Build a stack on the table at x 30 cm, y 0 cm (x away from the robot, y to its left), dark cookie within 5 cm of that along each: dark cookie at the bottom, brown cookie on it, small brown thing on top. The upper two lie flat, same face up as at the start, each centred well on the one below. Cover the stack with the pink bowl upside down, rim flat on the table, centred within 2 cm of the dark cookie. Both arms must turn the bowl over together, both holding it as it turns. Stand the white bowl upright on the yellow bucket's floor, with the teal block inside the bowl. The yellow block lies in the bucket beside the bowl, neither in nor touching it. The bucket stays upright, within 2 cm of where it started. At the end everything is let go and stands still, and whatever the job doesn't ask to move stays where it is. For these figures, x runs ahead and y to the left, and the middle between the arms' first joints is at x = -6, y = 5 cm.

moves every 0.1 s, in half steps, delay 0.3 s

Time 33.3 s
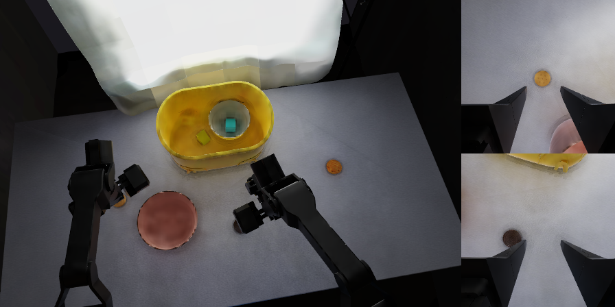C566 R529737319489597522590501544057 L429737321486597520580500559056

R614496570500532500500
R612496572500530500500
R602498564500526500500
R591498557500522500500
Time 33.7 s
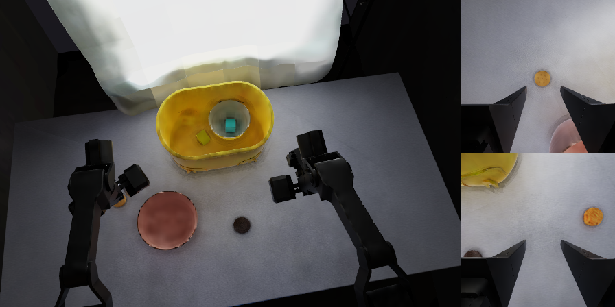C566 R552737333494597524598501521057 L429737321486597520580500559056

R567498540499516498505
R547498527500510500505
R521502512
R505498504
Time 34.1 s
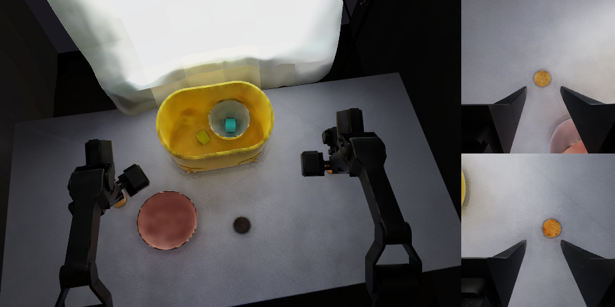C566 R572737346498597525600501504058 L429737321486597520580500559056

hold
hold
hold
hold
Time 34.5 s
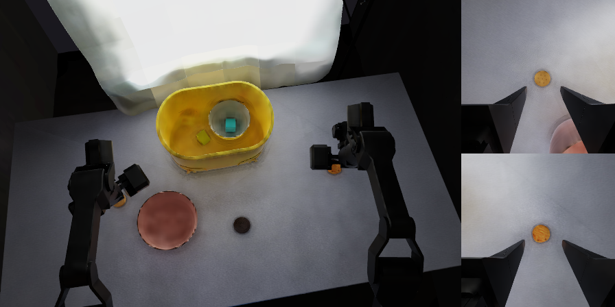C566 R576737348499597525600500501062 L429737321486597520580500559056

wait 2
R500518503
R500536507
R500548510
R500550510
R500538507
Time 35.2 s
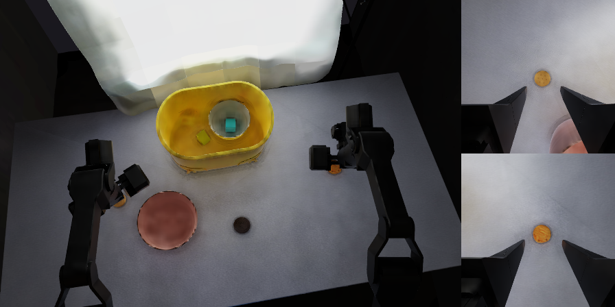C566 R576739348499597525600500501062 L429737321486597520580500559056

R499528506
R500518503
R500514503
R498508501
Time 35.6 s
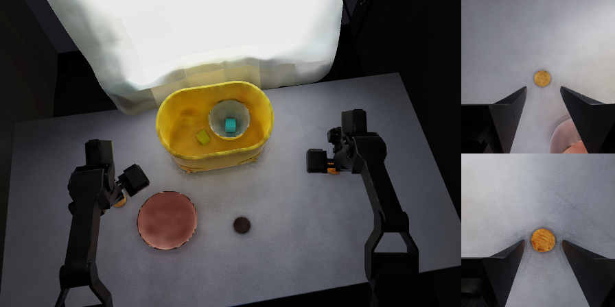C566 R576747350499597525600500501062 L429737321486597520580500559056

hold
R500502500500500500495
R500500500500500500495
R500500500499500498492
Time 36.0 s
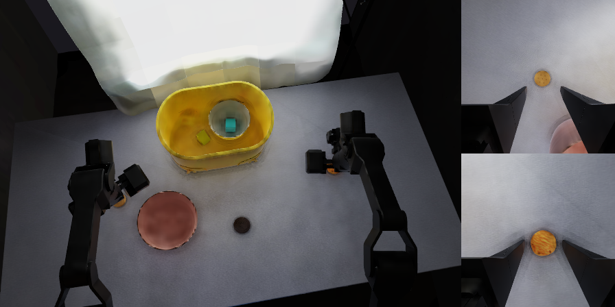C566 R576749351499597525600500501062 L429737321486597520580500559056

R499502498499500498492
R500500500500500500492
R500502497498500501492
R502500499500500500492
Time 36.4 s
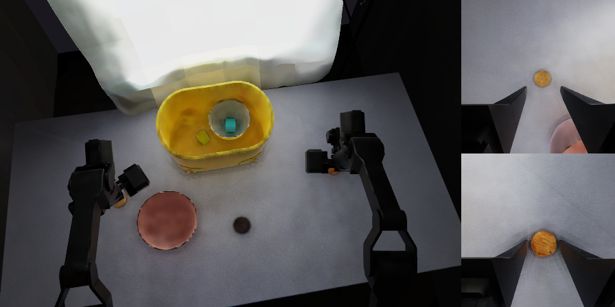C566 R576749351499597525600500501049 L429737321486597520580500559056

R503504498500500500492
R500502500500500500495
R499504498497500500492
R502502499498500501495
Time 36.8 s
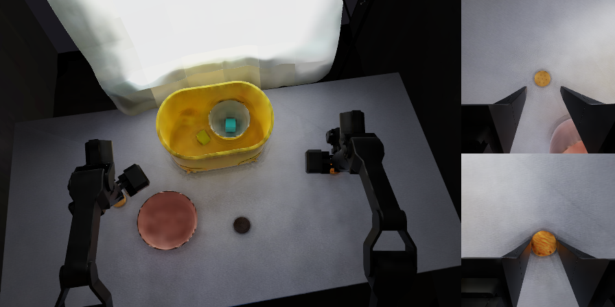C566 R576749351499597525600500501041 L429737321486597520580500559056

R500500500500500500495
R499482498500500500506
R500460497
R472448476500494500500
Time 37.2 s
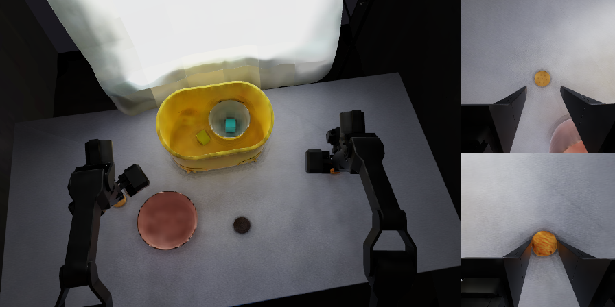C566 R576749351499597524600501501039 L429737321486597520580500559056

R447446455500488500500
R419468430499480498500
R402484418499476498500
R393494412500472500500
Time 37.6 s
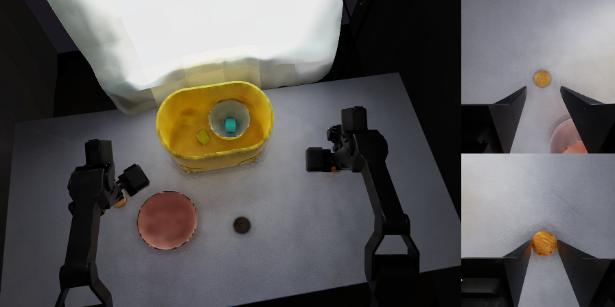C566 R573742348498597525600501504039 L429737321486597520580500559056

R396494413500470500500
R399492413500470500500
R396492413500468500500
R396492413500466500500
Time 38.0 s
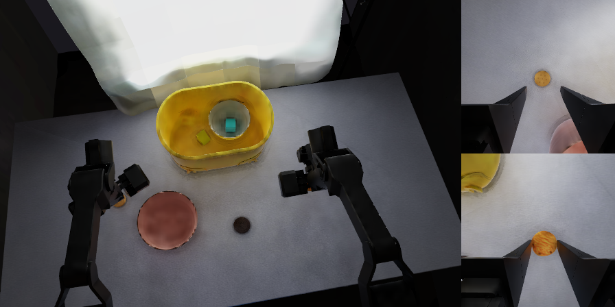C566 R553737332494597524598500521039 L429737321486597520580500559056

R397492414500466500500
R408492421500468500500
R418492429499470498500
R442496448499478498500
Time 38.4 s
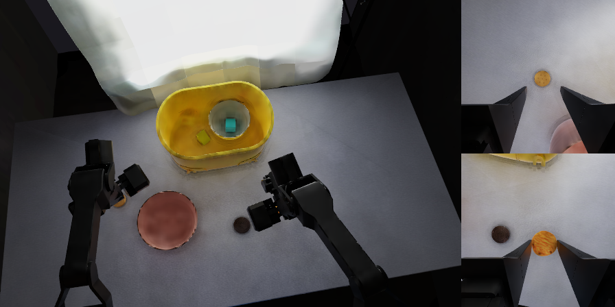C566 R532735315489597522590500543039 L429737321486597520580500559056

R458496464500484500500
R483498483500492500500
R494500495
hold
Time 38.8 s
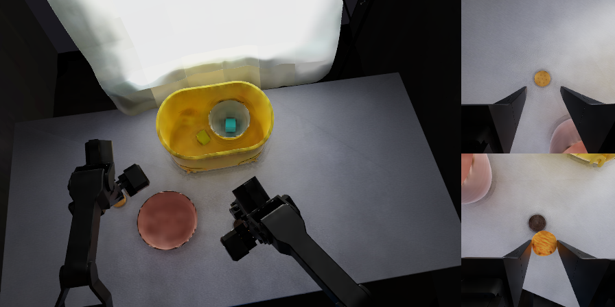C566 R517734302485597519581501559039 L429737321486597520580500559056

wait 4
R491514512 L496518505
R485530523 L494532509
R475540533 L495544511
R472544536 L494548509
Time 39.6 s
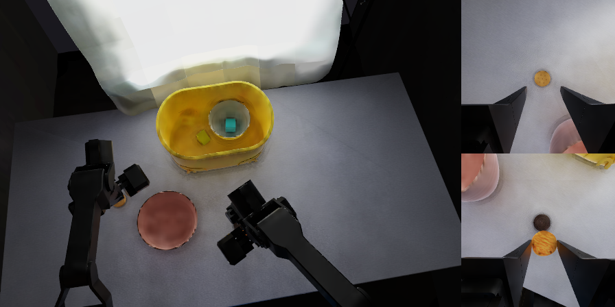C566 R516734301485597519580500561039 L429737321486597520580500559056

R481538524 L496540508
R489530513 L495528506
R494520505 L499518506
R497514502 L501514502
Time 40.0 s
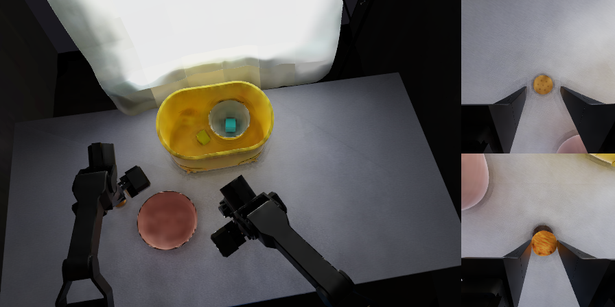C566 R511743307485597519580500561039 L427745323485597520580500560056

R498504504 L500508500
L502504499
R498498501501500502518 L500500500500500500495
R499498498500500500518 L500504500500500500495
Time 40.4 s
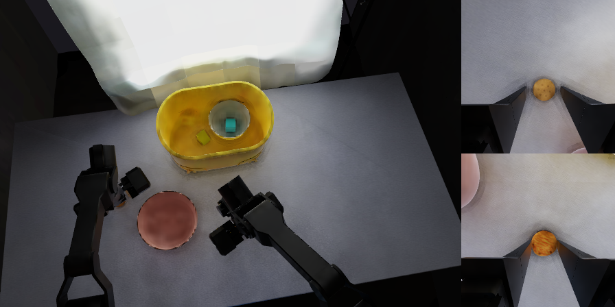C566 R510746308485597519580500561039 L427749324485597520580500560056

R499498498500500500510 L500502500500500500492
L501500502500500500492
R499476498 L500500500500500500492
R502456496 L500500500500502500492
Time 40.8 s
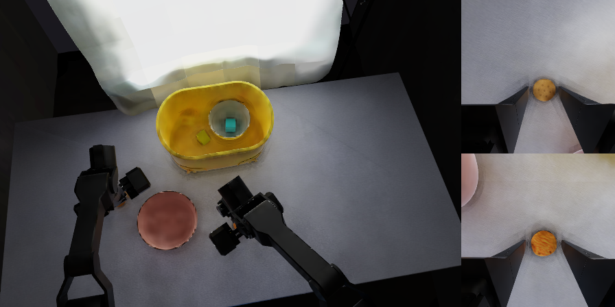C566 R510747308485597519580500561058 L427749324485597520580500560049

R514434495500518507500 L499502498500500500492
R524426495501536514500 L502502499500500500492
R534442495499556523500 L502502499500500500495
R539464496499566528500 L502502499499500498495
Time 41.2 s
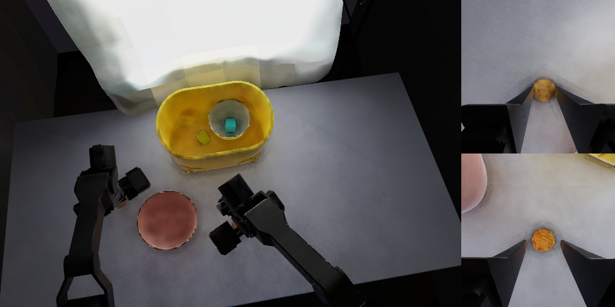C566 R511741308485597519580501559057 L426749324485597520580500560036

R544474495498570531495 L504480499499500498506
R542472496496570532495 L502456499
R541472495495568534500 L514422495500506500500
R541472495495568534500 L525398494500508500500
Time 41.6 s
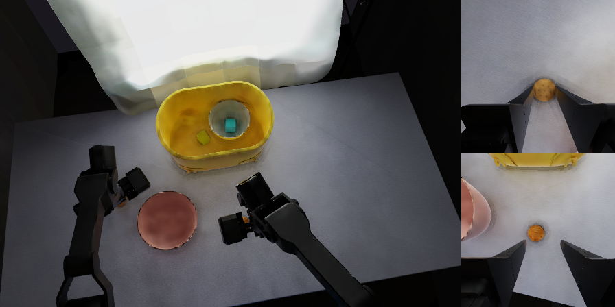C566 R518731307479594527596514524055 L426749324485597520580500560035

R541470495496568535495 L563406481500524500500
R541470495496566538495 L596422472500540500500
R540470498496566538500 L623458462497554500500
R542470496495566541500 L629480460497560500500
